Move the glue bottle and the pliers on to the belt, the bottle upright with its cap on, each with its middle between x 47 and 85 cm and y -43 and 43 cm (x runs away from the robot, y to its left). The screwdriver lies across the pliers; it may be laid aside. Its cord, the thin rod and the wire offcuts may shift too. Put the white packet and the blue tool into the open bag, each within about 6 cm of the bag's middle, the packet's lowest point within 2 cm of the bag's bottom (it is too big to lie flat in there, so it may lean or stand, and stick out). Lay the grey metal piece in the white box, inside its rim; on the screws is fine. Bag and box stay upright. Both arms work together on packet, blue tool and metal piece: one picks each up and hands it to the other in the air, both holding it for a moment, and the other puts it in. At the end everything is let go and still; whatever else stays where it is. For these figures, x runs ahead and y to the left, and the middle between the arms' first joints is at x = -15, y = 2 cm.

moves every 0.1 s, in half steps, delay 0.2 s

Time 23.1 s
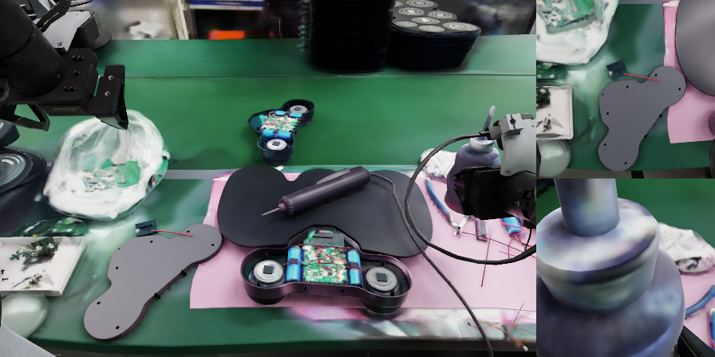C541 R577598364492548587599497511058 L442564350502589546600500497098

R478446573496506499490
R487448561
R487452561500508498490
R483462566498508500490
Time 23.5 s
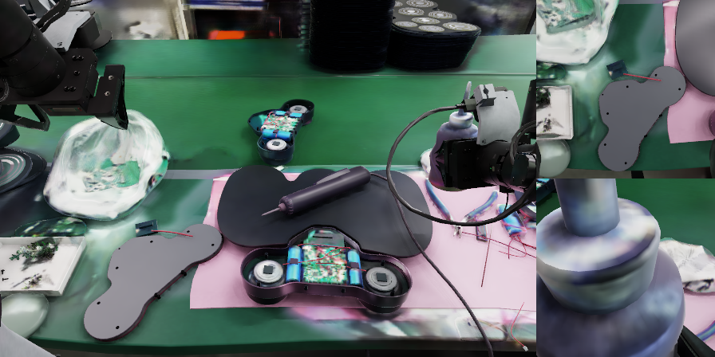C541 R572593373492551585599497512058 L442564350502589546600500497098

R472462580498504500490
R482464564
R484470564504508499490
R482480570504508499490
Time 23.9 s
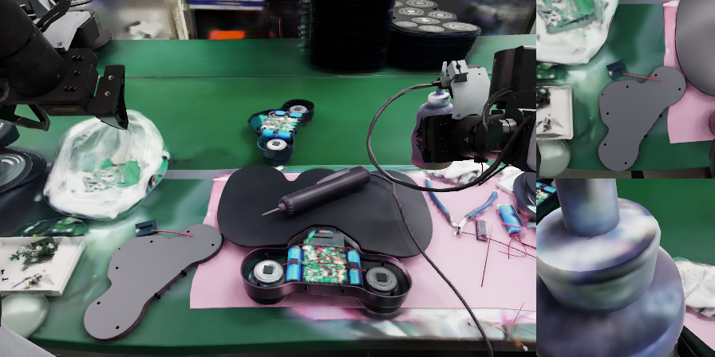C541 R566591383491554584599497513058 L442564350502589546600500497098

R473484586504506499490
R480478571508506500490
R484476572515508499490
R482474580518508500490
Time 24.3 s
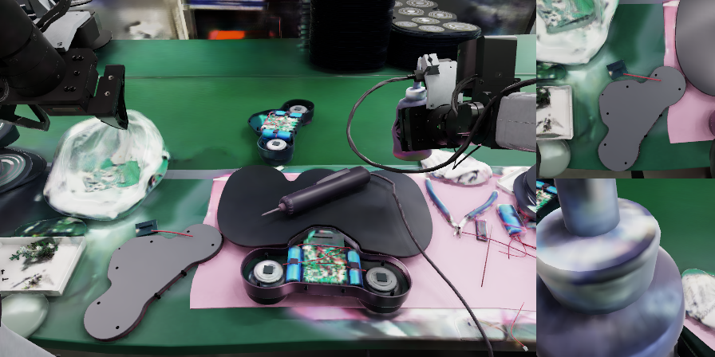C541 R561594391490557581599497514058 L442564350502589546600500497098

R476476599521508498490
R481470586522506501490
R481470584524508501490
R481470588526508502490
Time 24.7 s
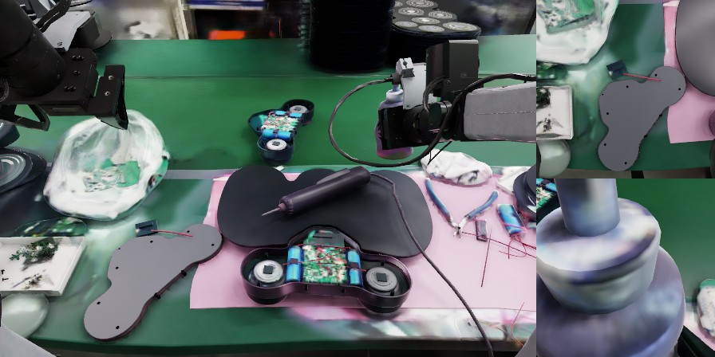C541 R555600400490559580599496515058 L442564350502589546600500497098

R473474603526508502490
R479470587524506501490
R479474585524506503490
R481476588525508506490
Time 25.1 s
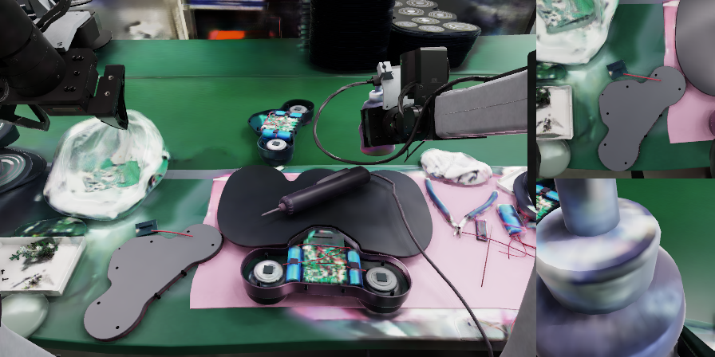C541 R550604409490557582599496515058 L442564350502589546600500497098

R474482601527508506490
R478480583525508506490
R476482581525506506490
R475480587527506506490
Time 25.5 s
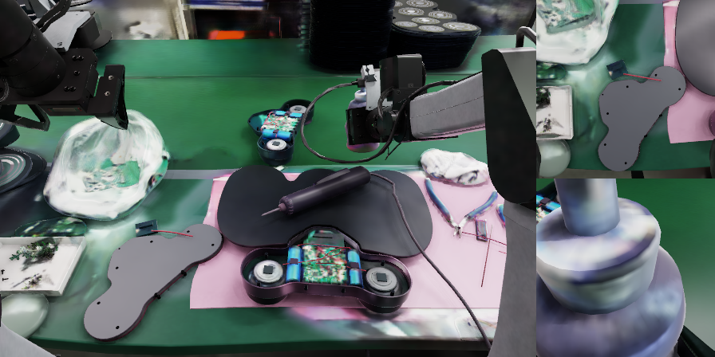C541 R546609418490554583599497514058 L442564350502589546600500497098

R472482600529508506490
R478478583527508506490
R476486579525506508490
R479484577525506508490
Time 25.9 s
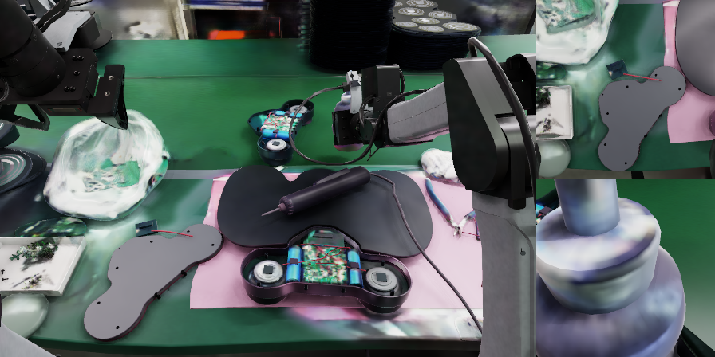C541 R541615428489551585599498515058 L442564350502589546600500497098

R482482582527508508490
R488478565523508507490
R492482547521506505490
R497480540520506504490
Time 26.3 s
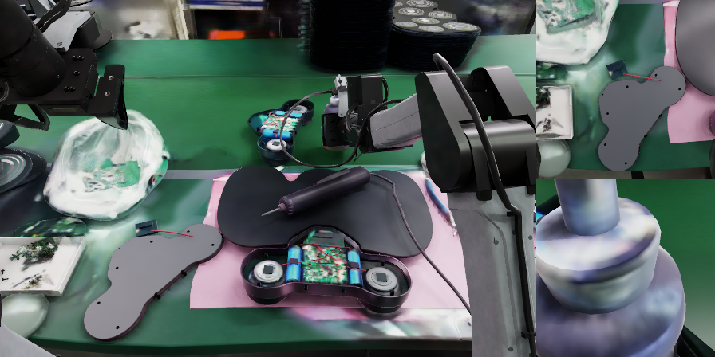C541 R536621436488548587599499515058 L442564350502589546600500497098

R500480539520506504490
R502480537520508504490
R501478533520506504490
R501478531518506504490
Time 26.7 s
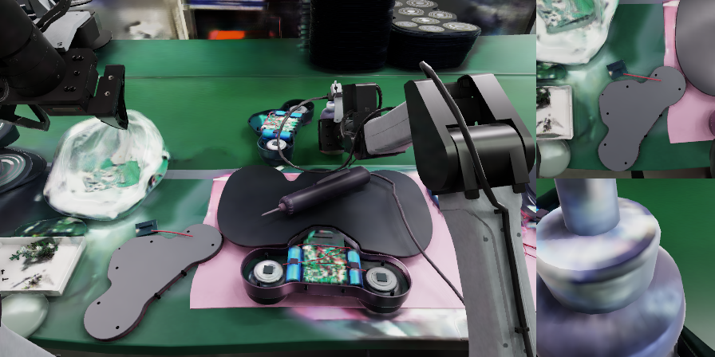C541 R535625437487547587599500515058 L442564350502589546600500497098

R502482529516506503490
R502488527516506503490
R503494525514506503490
R503494523512506503490
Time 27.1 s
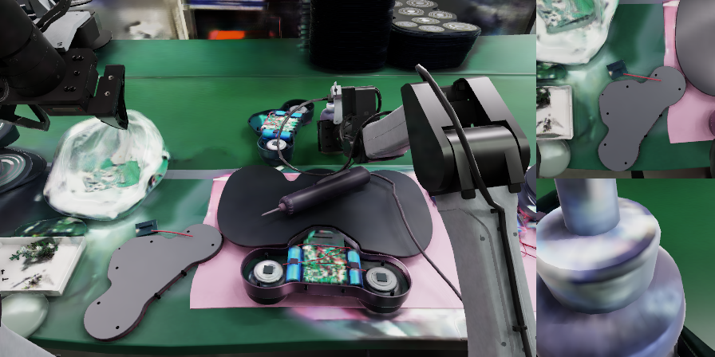C541 R535625439487545588599500514058 L442564350502589546600500497098

R503494521510506502490
R504494519508506502490
R504494517508506502490
R504494517508506502490
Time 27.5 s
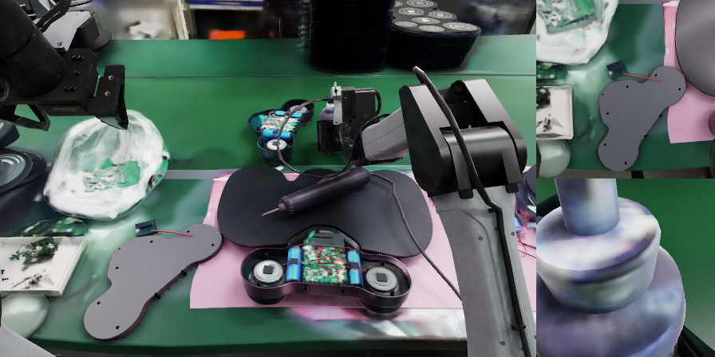C541 R535625439487543589599500514058 L442564350502589546600500497098

R504494517508506502490
R505492515506506501490
R504494511
R503494507
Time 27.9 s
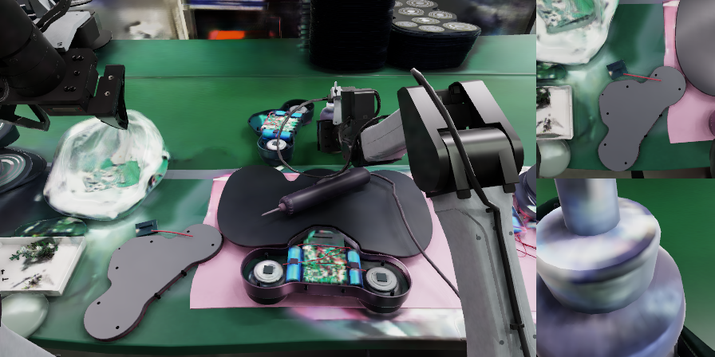C541 R535626441488541590599500513058 L442564350502589546600500497098

R501494504
R500492502
R500494502
R500494502
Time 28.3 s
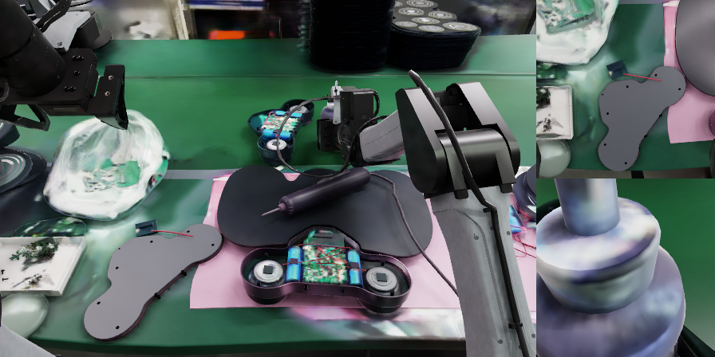C541 R536626441490541591599500511058 L442564350502589546600500497098

R500494502
R500494502
R498494500
R498496500
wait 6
R500496498502498500534
R500496498502498500534
R499498496500498500523
R502506492
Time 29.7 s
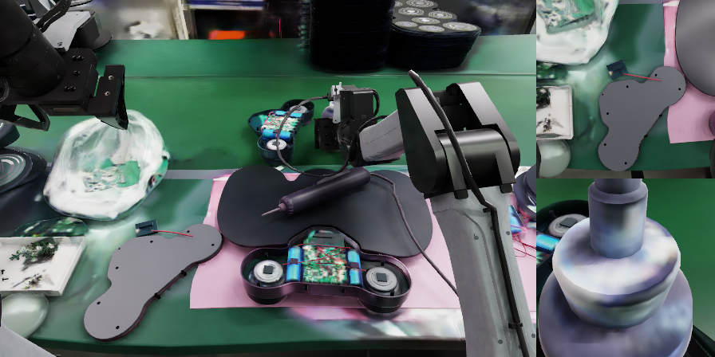C541 R536624442490539592599500511079 L442564350502589546600500497098

R503486466494498499500
R506464444494498499500
R513432415494498499500
R515398405497498497500
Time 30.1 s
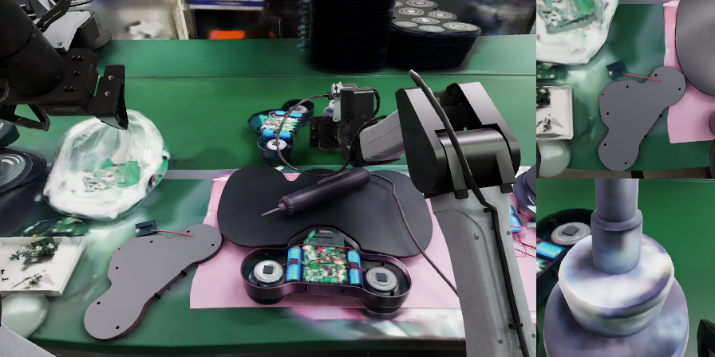C541 R536624441490538592599500511091 L442564350502589546600500497098

R534388403493498496500
R553404401485496493500
R562454403474494490460
R570500405464494486460
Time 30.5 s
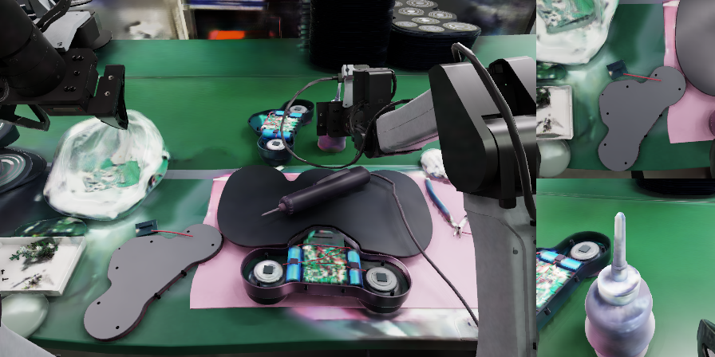C541 R538604429489534593599501511091 L442564350502589546600500497098

R568530406458494487460
R561558401456490486476
R556568396457488489486
R556572396461488491500
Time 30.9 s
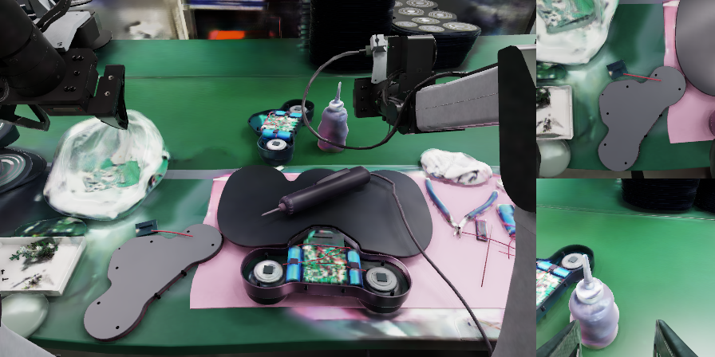C541 R548591420492537593599497510036 L442564350502589546600500497098

R553582399462488494500
R548588402466488495500
R544594405468486497500
R541596407469486499500
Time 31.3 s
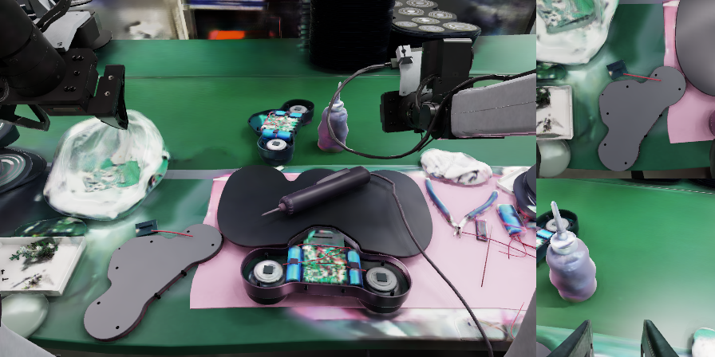C541 R557595410492545589599495511029 L442564350502589546600500497098

R541590409473486500500
R539584408475486501500
R520560429482488500500
R517556434485488503500
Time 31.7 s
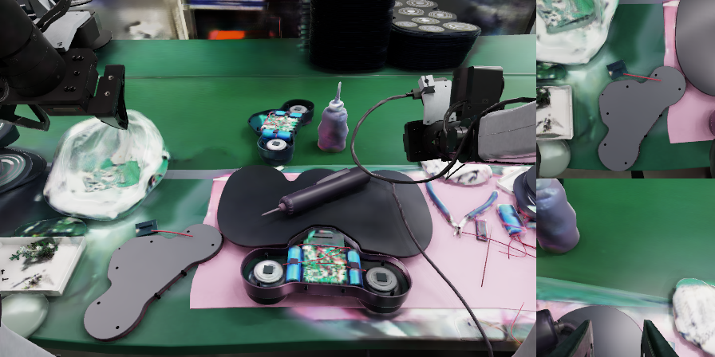C541 R568607399492555583599495513029 L442564350502589546600500497098

R519558433487486503500
R530570421487486505500
R524556436489490504500
R515550440491488504500
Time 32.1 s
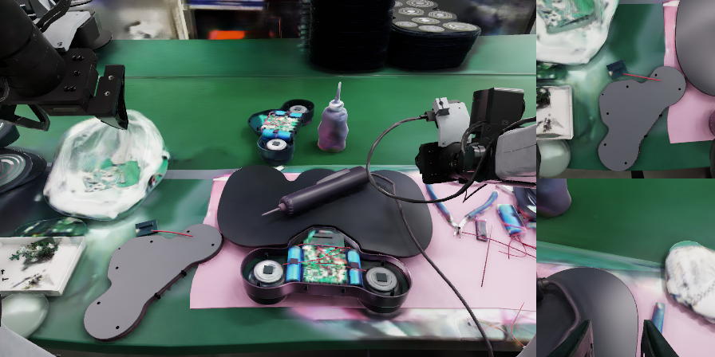C541 R573614392490559580599496515029 L442564350502589546600500497098

R510546445493486505500
R511552439490486506500
R513554439489490506500
R501546451490488506500
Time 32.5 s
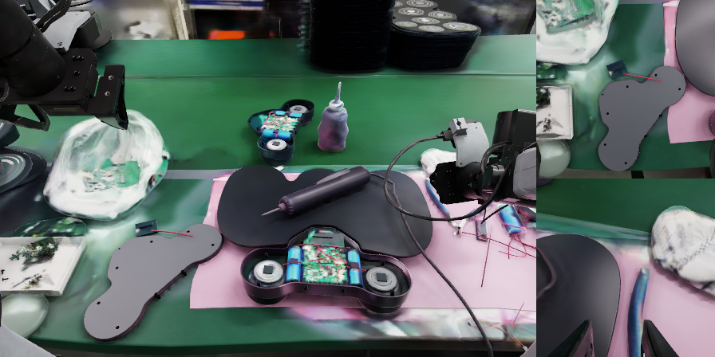C541 R579620386489560579599497516029 L442564350502589546600500497098

R492546453490488506500
R491546455490488508500
R494550454488490508500
R493552456486492507500
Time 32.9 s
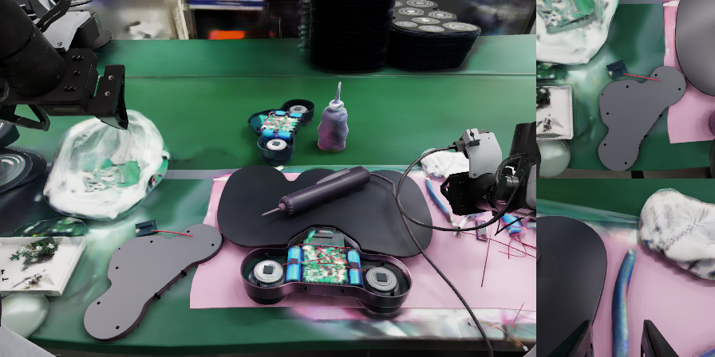C541 R583622382488560579598496517029 L442564350502589546600500497098

R491554455486492509500
R490556455484492509500
R490558453483492511500
R488558454483492511500
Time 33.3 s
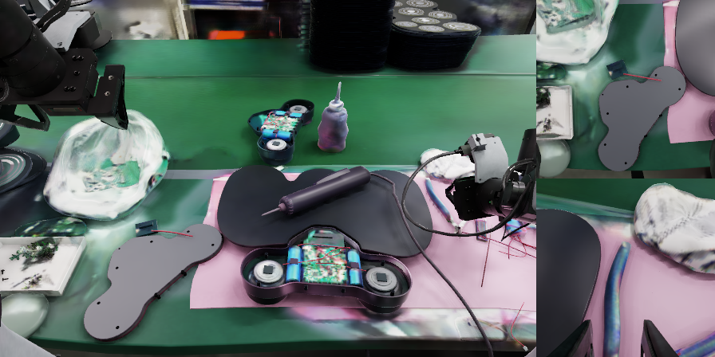C541 R585623381489559580598495518029 L442564350502589546600500497098

R485556456483492511500
R480552459485492511500
R480550463485492511500
R480548463485492511500
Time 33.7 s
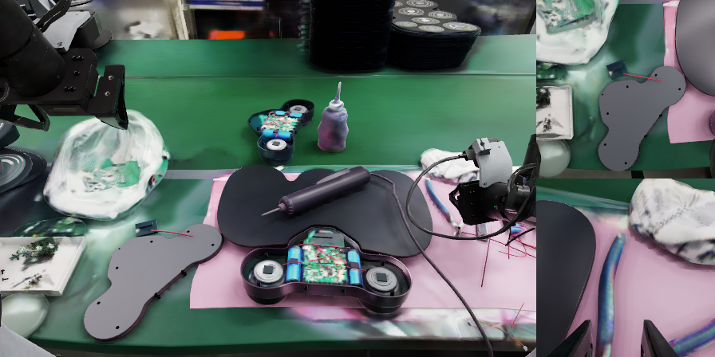C541 R586624380488560579598496518029 L442564350502589546600500497098

R480548463485492511500
R480548463485492511500
R483542467486494509500
R486528479489496506500
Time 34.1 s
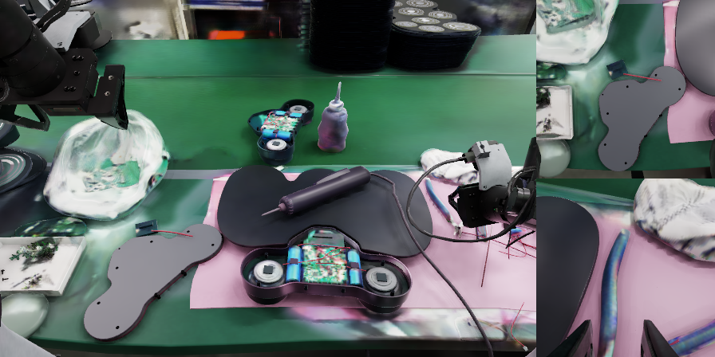C541 R585626378487561578598497519029 L442564350502589546600500497098

R491514486493498505500
R494510489493500503500
R496510491493500503500
R497506493
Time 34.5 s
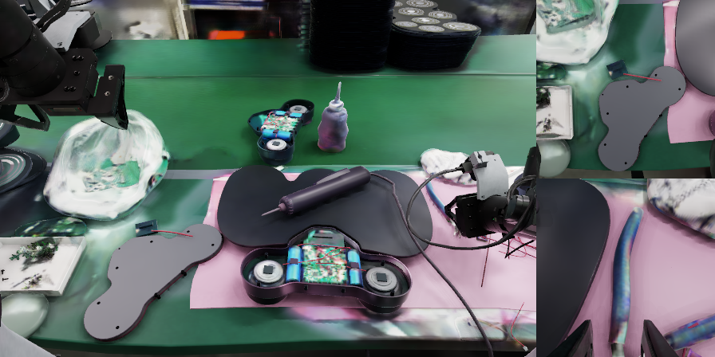C541 R584629376483563576598500522029 L442564350502589546600500497098

hold
hold
hold
R502496502
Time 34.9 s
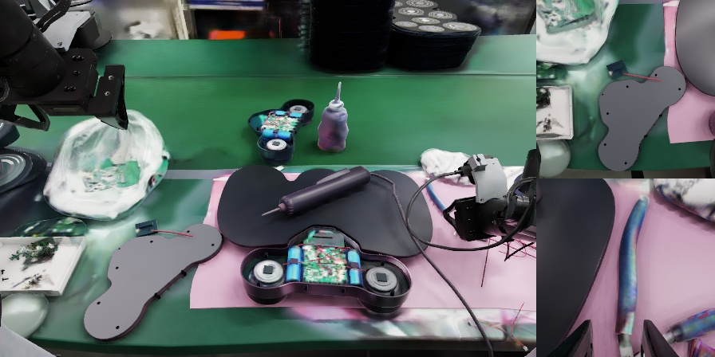C541 R583630375482565574598502522029 L442564350502589546600500497098

R502496502
R502496502
R502496502
R502496502
R502496502
R503496503
R502496502
R502496502
R502496502
R501504523
R500510539
R504512540
R504514546
R507510544506504499500
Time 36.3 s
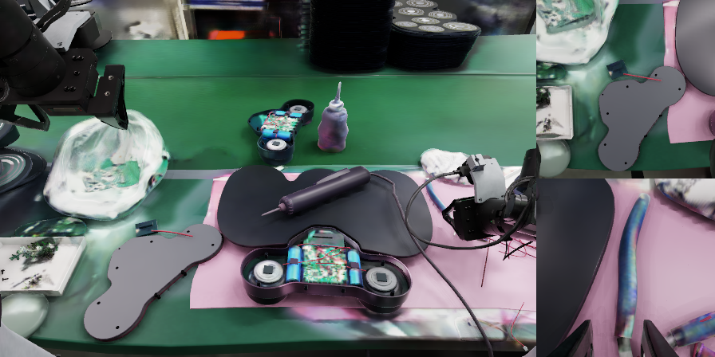C541 R583632376482566573597502522029 L442564350502589546600500497098

R508506549507504497500
R506502546509504498500
R507500541509504496500
R508502537509504496500
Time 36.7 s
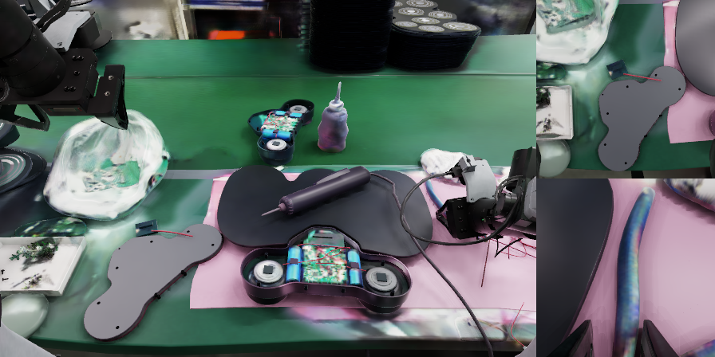C541 R582635379481567572597503522029 L442564350502589546600500497098

R509506533509504498500
R508512530507504497500
R504516528
R503516521
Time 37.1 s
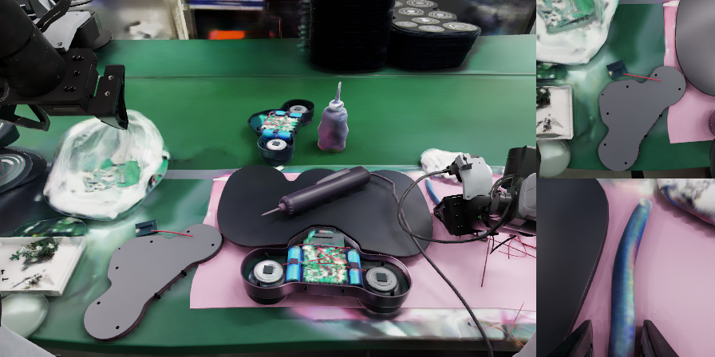C541 R583636382482565574597502522029 L442564350502589546600500497098

R503516515
R502516511
R502516509
R502516509
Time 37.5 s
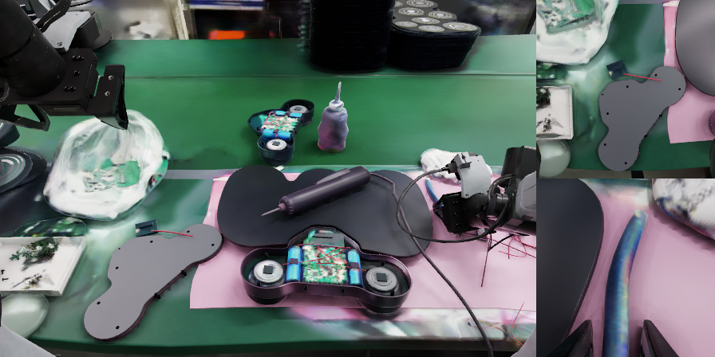C541 R583636384483564575597500522029 L442564350502589546600500497098

R501516504
R500516500
R499516496
R499516496
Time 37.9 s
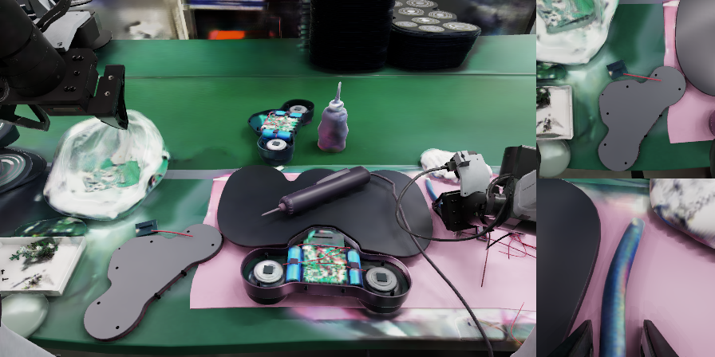C541 R583636386483562576598500522029 L442564350502589546600500497098

R499516494
R499516494494500501500
R498516491494500501500
R498516491494500501500
